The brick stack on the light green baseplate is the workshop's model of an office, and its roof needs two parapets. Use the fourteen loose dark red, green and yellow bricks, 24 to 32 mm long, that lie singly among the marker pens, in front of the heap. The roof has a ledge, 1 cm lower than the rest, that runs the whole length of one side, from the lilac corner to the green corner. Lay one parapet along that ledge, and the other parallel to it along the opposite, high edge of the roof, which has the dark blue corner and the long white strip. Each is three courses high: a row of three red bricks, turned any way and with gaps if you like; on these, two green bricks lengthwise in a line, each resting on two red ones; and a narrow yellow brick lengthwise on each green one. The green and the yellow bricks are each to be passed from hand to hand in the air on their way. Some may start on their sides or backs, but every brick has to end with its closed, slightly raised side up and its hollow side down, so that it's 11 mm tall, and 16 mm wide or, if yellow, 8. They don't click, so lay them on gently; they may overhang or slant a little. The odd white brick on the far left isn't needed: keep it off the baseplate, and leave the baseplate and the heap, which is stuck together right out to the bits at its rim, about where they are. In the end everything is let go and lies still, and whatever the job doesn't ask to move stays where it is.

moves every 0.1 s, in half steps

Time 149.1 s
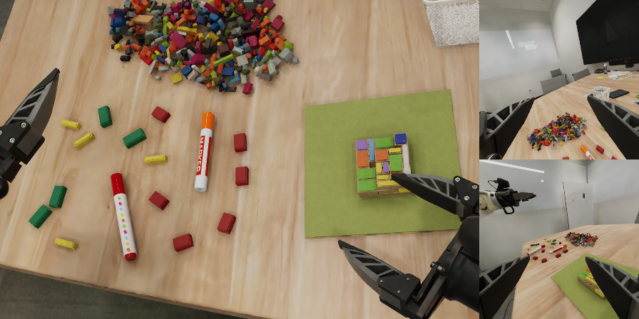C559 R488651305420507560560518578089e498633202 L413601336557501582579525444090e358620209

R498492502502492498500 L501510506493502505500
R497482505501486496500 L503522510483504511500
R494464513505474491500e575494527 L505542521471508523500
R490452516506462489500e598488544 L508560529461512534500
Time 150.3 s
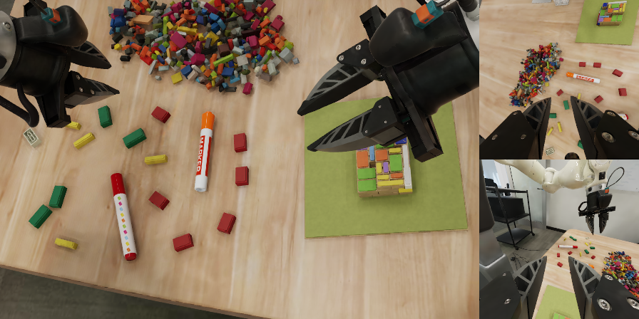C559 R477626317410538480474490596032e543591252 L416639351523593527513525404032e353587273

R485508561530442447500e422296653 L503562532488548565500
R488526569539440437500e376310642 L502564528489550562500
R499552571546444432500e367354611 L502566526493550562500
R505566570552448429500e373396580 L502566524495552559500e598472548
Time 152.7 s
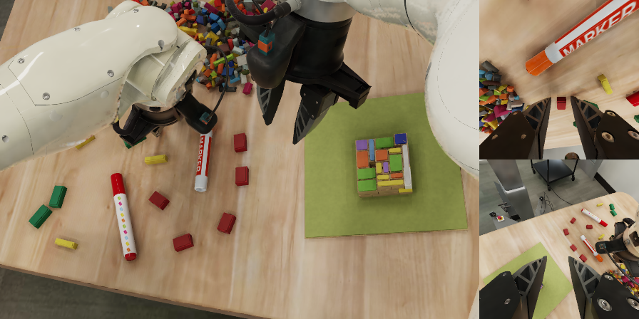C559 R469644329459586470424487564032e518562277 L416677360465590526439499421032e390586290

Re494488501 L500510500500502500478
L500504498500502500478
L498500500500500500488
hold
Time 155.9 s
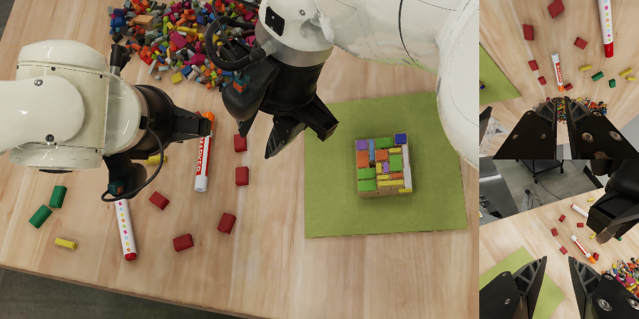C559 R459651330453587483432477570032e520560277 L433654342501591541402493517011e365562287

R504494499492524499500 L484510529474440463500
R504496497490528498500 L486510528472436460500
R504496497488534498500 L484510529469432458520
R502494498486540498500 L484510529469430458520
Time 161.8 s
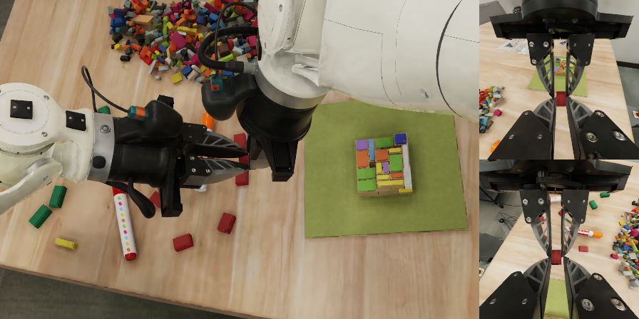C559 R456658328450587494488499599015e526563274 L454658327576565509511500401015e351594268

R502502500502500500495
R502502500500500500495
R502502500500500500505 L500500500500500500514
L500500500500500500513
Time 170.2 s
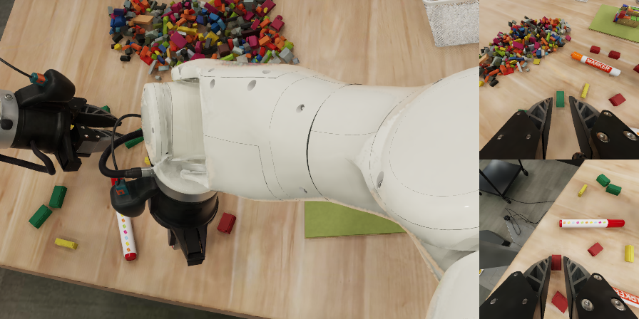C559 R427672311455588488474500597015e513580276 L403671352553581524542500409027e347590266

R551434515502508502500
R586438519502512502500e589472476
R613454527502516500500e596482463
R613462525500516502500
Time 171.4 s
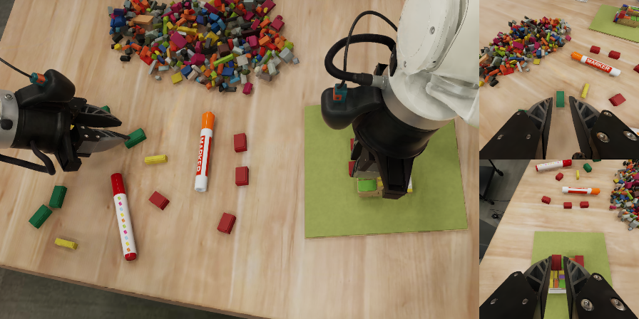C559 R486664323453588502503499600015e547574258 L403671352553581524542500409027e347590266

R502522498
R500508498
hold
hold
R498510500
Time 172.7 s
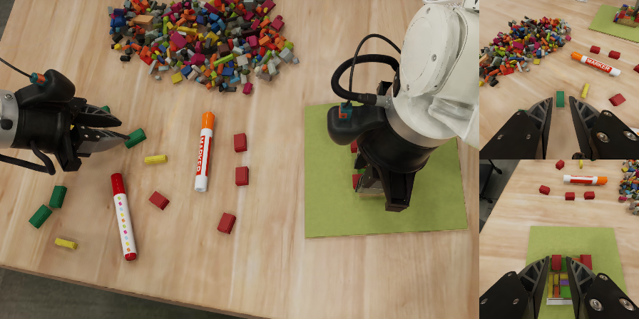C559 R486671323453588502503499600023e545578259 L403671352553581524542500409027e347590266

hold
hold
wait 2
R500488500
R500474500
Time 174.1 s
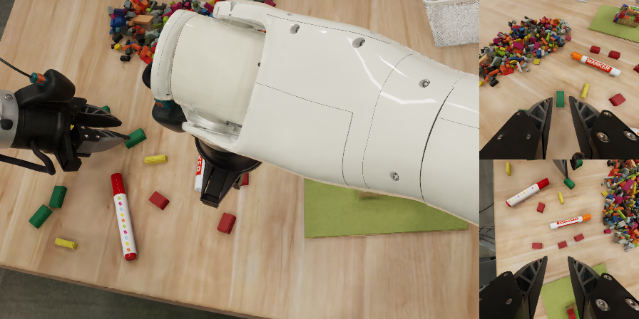C559 R448659325473595515537496593030e526583270 L403671352553581524542500409027e347590266

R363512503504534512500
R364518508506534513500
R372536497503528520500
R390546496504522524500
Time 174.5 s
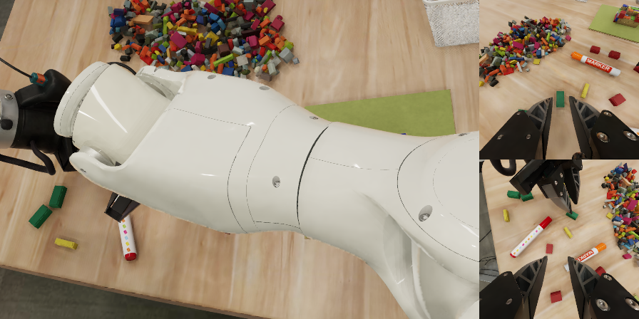C559 R421663327466590527557497582030e510591273 L403671352553581524542500409027e347590266

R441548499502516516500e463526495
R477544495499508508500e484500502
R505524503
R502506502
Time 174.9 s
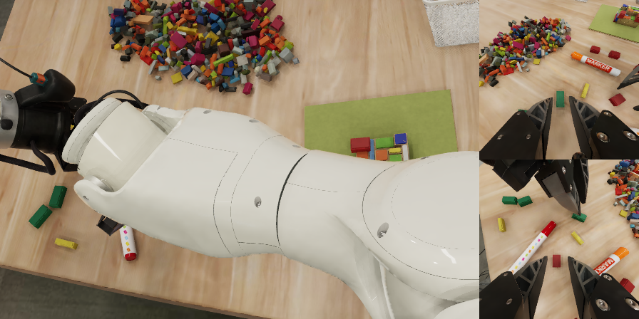C559 R416670327463588529562500579030e506595272 L403671352553581524542500409027e347590266

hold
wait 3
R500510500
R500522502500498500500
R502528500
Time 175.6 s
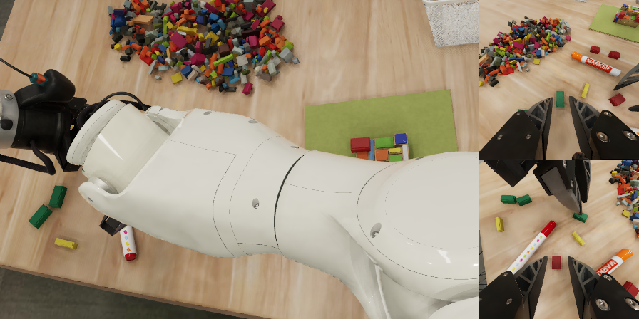C559 R416673327462588529561500579030e505595272 L403671352553581524542500409027e347590266

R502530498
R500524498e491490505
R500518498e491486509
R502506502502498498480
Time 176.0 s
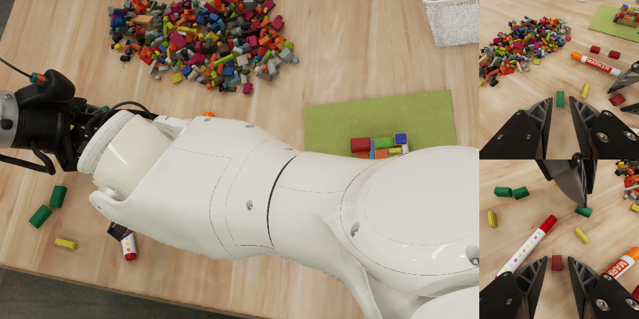C559 R416677327463588529561500579026e504594273 L403671352553581524542500409027e347590266

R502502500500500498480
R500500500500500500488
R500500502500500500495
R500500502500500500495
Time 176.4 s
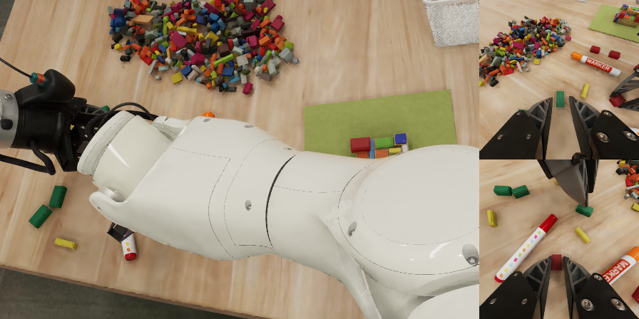C559 R416677327463588529561500579015e503593273 L403671352553581524542500409027e347590266

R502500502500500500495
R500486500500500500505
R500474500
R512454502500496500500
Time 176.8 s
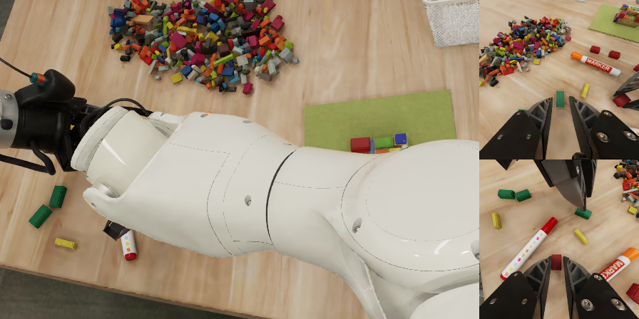C559 R416674327463588528560500580015e506592273 L403671352553581524542500409027e347590266

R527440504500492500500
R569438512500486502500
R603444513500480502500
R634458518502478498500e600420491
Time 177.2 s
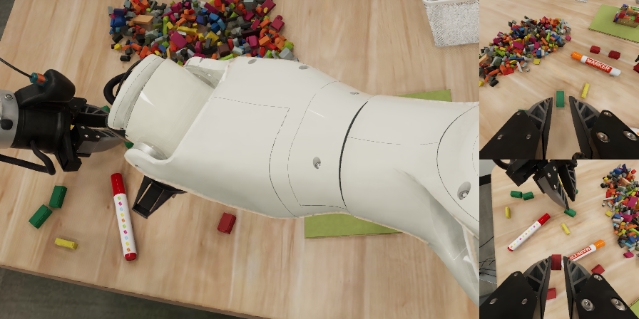C559 R432662328458588523550501587015e520581273 L403671352553581524542500409027e347590266

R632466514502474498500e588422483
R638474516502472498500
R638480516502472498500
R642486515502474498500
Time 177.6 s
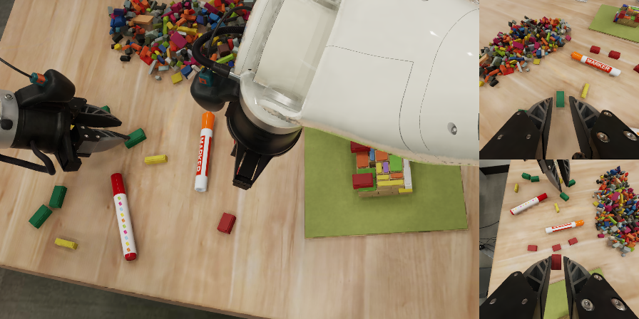C559 R458657330454588514529500596015e535569269 L403671352553581524542500409027e347590266

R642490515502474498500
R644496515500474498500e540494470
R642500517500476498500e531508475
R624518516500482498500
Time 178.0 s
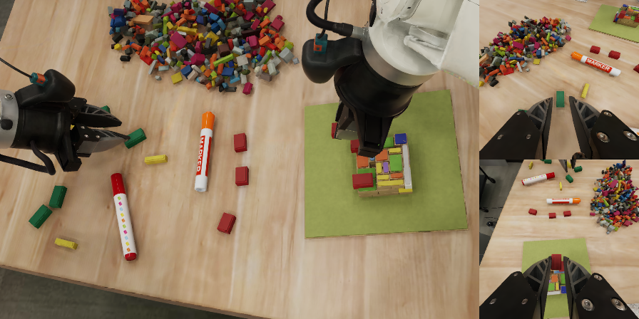C559 R486656333453588505509499600015e542567264 L403671352553581524542500409027e347590266

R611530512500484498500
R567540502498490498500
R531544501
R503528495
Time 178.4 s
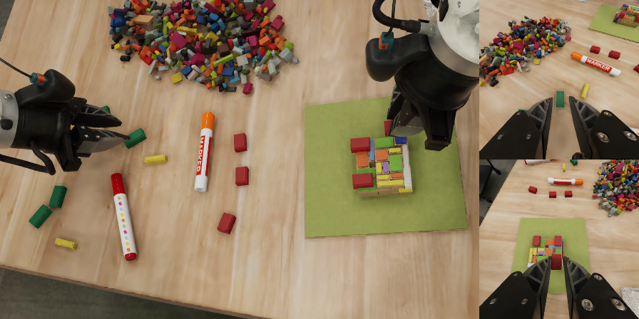C559 R498663334453588502503500600015e541570264 L403671352553581524542500409027e347590266

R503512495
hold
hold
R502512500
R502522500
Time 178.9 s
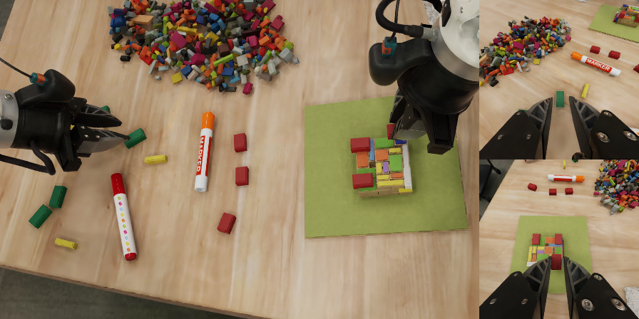C559 R498664334453588502503500600015e541571264 L403671352553581524542500409027e347590266

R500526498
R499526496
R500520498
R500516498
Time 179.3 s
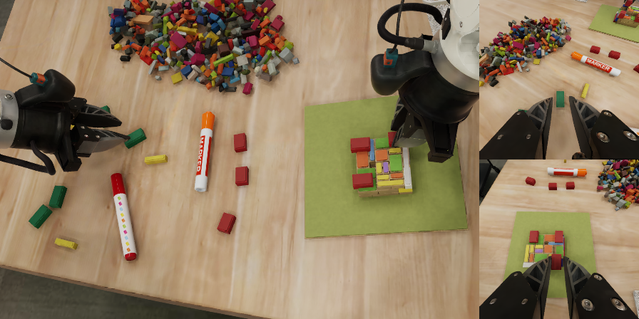C559 R498668334453588502503500600015e539573265 L403671352553581524542500409027e347590266

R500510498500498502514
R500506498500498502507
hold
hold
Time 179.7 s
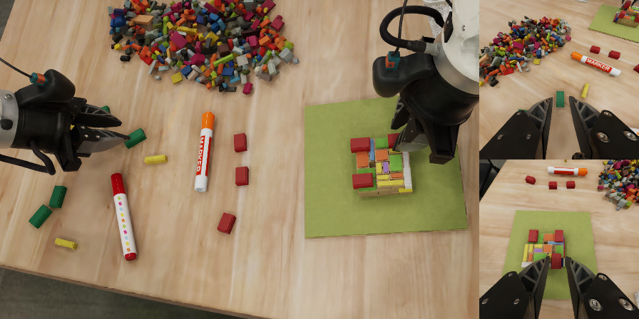C559 R498669334453588502503499600023e539574265 L403671352553581524542500409027e347590266

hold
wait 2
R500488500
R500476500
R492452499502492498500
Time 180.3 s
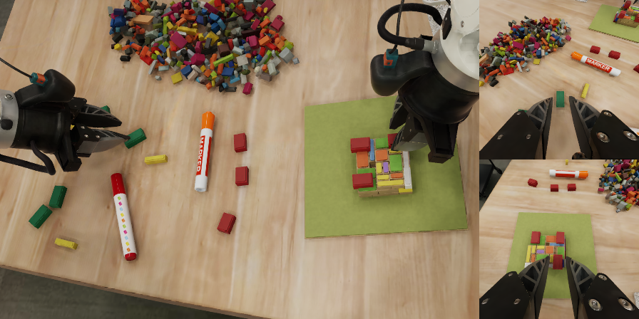C559 R498666333453588501501500600023e539572265 L403671352553581524542500409027e347590266

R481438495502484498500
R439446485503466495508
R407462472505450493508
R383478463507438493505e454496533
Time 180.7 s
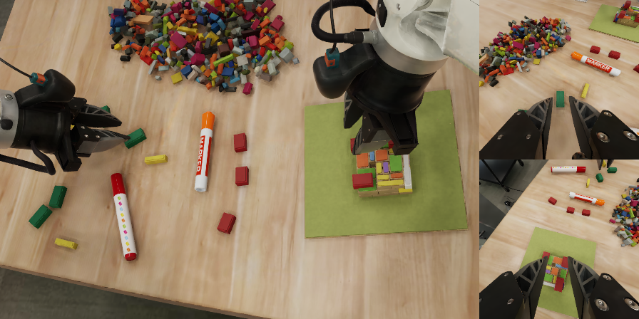C559 R484657329458590490473498596029e535567269 L403671352553581524542500409027e347590266

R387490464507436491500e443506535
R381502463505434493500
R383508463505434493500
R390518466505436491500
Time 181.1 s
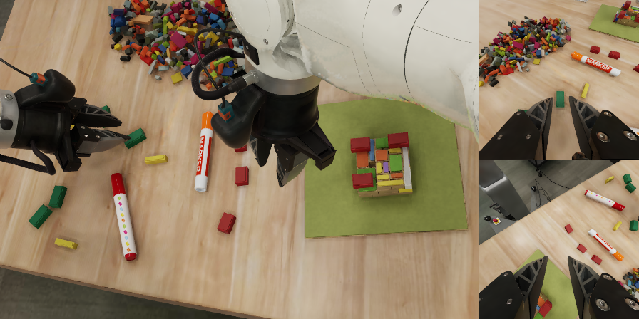C559 R460658322471593477431497572030e520568276 L403671352553581524542500409027e347590266

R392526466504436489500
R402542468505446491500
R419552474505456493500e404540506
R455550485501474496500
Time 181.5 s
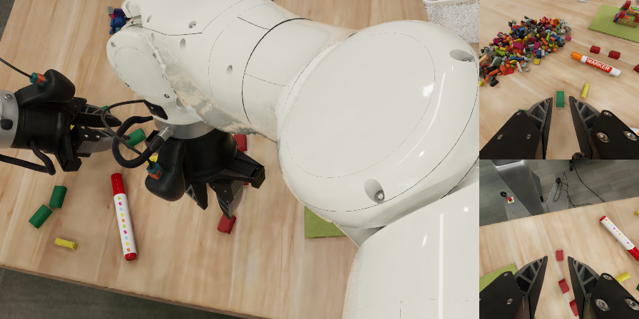C559 R441666316487595472409499541030e500573280 L403671352553581524542500409027e347590266

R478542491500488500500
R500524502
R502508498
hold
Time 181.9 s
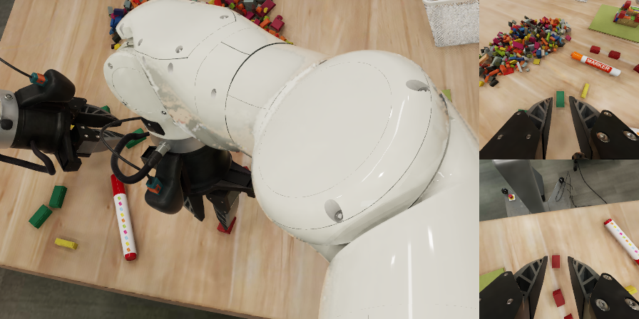C559 R440670315488595472408499538030e496577279 L403671352553581524542500409027e347590266

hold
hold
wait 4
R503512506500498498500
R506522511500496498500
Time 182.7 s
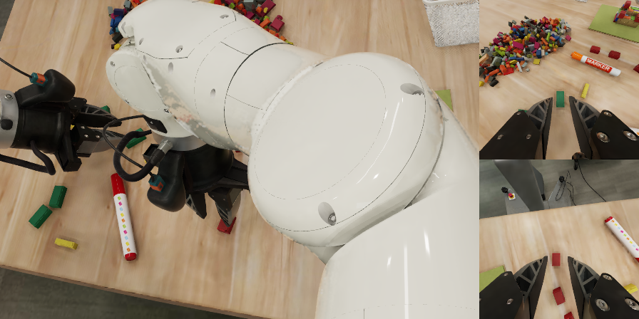C559 R440671316488595472407500537030e495577279 L403671352553581524542500409027e347590266

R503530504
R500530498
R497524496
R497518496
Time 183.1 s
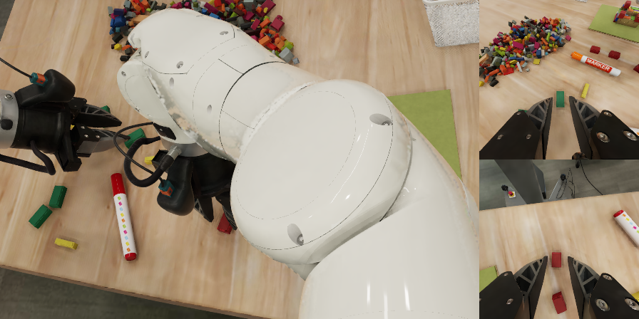C559 R441676317489595472407500537030e492581278 L403671352553581524542500409027e347590266

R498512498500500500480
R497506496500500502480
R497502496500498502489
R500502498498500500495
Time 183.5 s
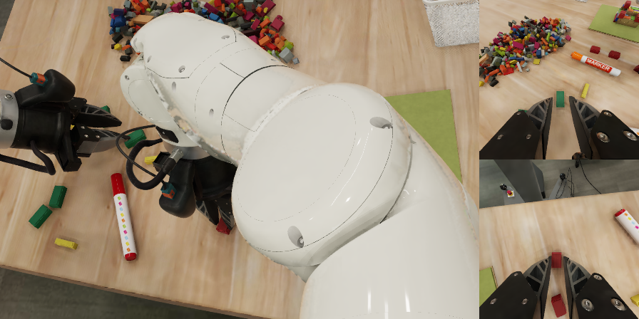C559 R441677317488595472407499537015e492581278 L403671352553581524542500409027e347590266

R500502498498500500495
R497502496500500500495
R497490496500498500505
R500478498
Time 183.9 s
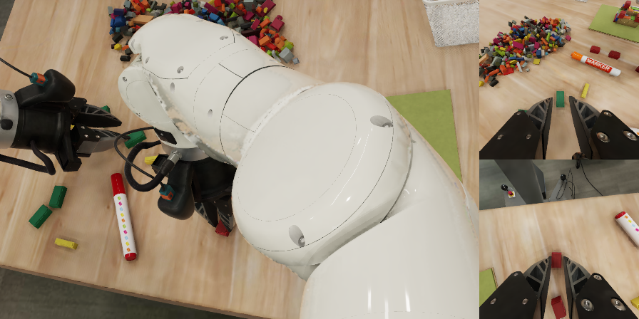C559 R440676316489595472407500536015e493580278 L403671352553581524542500409027e347590266

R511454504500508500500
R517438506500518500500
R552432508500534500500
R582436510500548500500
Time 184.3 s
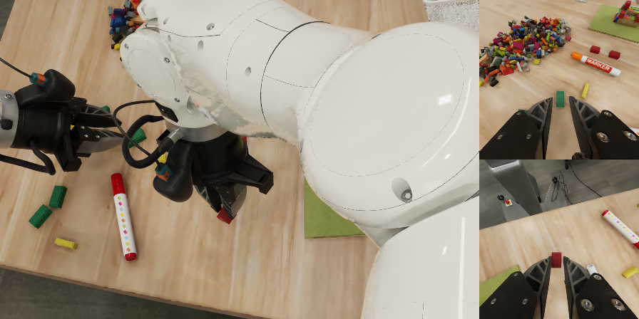C559 R448665317484595474416501554015e506573279 L403671352553581524542500409027e347590266

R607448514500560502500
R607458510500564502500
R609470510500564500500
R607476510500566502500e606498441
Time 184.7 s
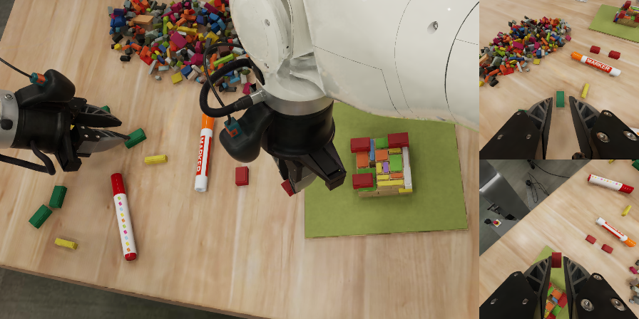C559 R471658319474595485450500587015e531566271 L403671352553581524542500409027e347590266

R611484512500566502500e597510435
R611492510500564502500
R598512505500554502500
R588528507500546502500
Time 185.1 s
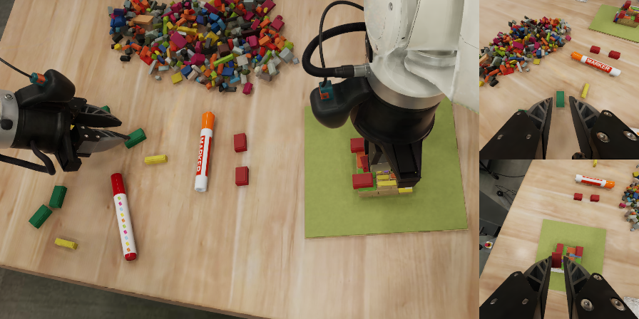C559 R493658322470595499492499600015e547568259 L403671352553581524542500409027e347590266

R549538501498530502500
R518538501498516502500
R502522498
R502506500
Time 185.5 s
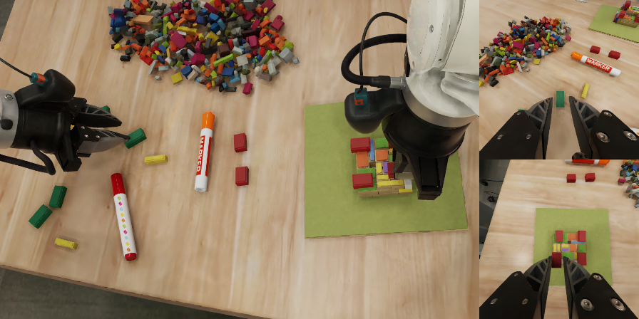C559 R498664322469595501503499600015e549571257 L403671352553581524542500409027e347590266

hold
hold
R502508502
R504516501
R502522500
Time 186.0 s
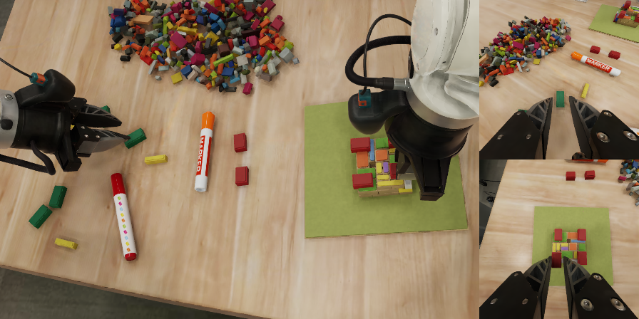C559 R498665322469595502503499600015e549572257 L403671352553581524542500409027e347590266

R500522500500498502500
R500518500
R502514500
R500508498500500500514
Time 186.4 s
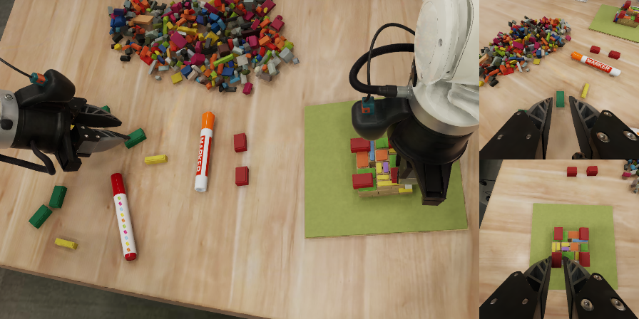C559 R498668322468595502503499600017e548573257 L403671352553581524542500409027e347590266

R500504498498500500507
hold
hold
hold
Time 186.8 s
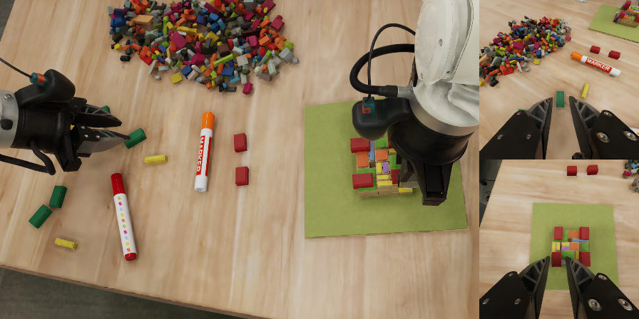C559 R499669322468595501503500600022e548573257 L403671352553581524542500409027e347590266

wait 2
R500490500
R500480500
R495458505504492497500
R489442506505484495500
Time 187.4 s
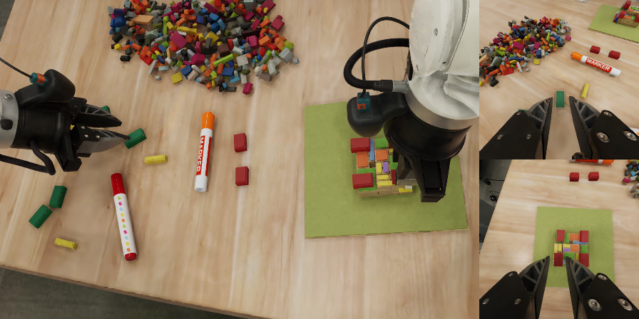C559 R497664322469595500498500600022e548571258 L403671352553581524542500409027e347590266

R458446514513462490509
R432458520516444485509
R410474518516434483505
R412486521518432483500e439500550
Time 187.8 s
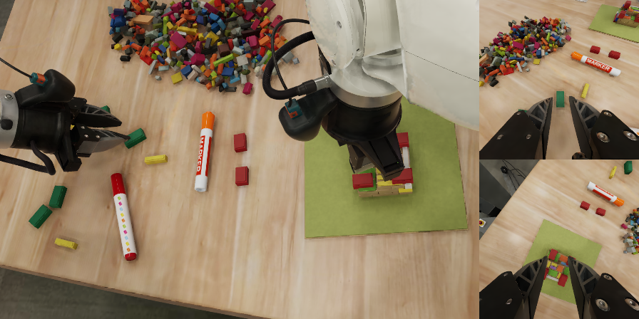C559 R483657325479598500458491590030e540566265 L403671352553581524542500409027e347590266

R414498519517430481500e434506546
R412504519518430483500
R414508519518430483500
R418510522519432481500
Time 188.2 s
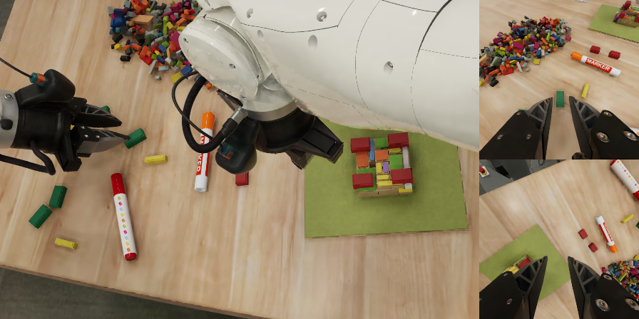C559 R465658328491600505417490555030e525567274 L403671352553581524542500409027e347590266

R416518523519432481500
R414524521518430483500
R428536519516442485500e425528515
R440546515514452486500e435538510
